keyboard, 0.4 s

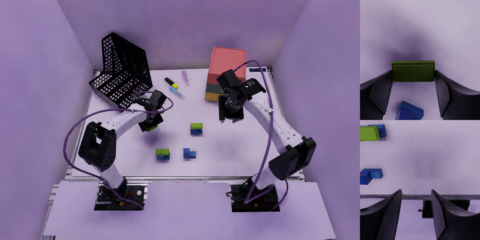R 187 737 445, 0 95 32, 100 0 0, 43. L -171 873 500, -25 88 40, 85 1 52, 61. Camera 952, -2 86 52, 100 2 0

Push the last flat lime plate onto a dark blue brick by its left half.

L> d39 r8 s25 e6 x13
